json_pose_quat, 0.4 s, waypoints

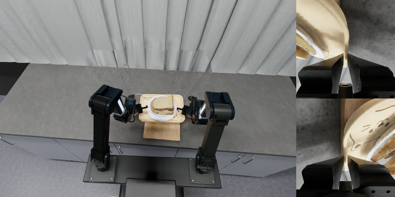R 376 -198 63, 66 31 -69, 1 91 42, 7. L 382 89 62, 65 -32 -69, 1 91 -41, 7. Camera -190 -1 996, 57 3 -82, 3 -100 -2
{"right": {"position": [0.376, -0.198, 0.063], "rotation": [0.342, 0.082, 0.914, 0.201], "gripper": 0.007}, "left": {"position": [0.382, 0.089, 0.062], "rotation": [0.341, -0.071, 0.916, -0.199], "gripper": 0.007}}

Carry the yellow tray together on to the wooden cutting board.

{"right": {"position": [0.336, -0.209, 0.047], "rotation": [0.334, 0.082, 0.917, 0.205], "gripper": 0.000}, "left": {"position": [0.342, 0.079, 0.046], "rotation": [0.340, -0.076, 0.915, -0.203], "gripper": 0.000}}
